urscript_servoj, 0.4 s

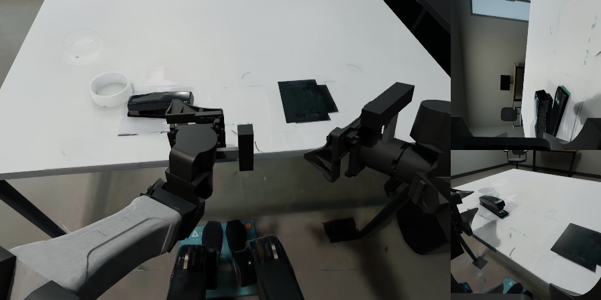R joints 9 96 71 -1 -36 -15, 452 -87 83, 63 69 -36, 74 -67 -1, 66. L joints -20 99 54 36 -28 81, 488 199 94, 98 14 -13, -12 -11 -99, 50. Camera 100 67 521, 59 5 -80, 13 -99 3
servoj([0.1518, 1.6766, 1.2417, -0.0237, -0.6272, -0.2685]) # right
rq_move(29) # right
servoj([-0.3485, 1.7280, 0.9398, 0.6334, -0.4850, 1.4085]) # left
rq_move(82) # left

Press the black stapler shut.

servoj([0.1508, 1.6774, 1.2471, -0.0261, -0.6279, -0.2693]) # right
rq_move(26) # right
servoj([-0.3517, 1.7293, 0.9510, 0.6667, -0.4792, 1.4048]) # left
rq_move(75) # left
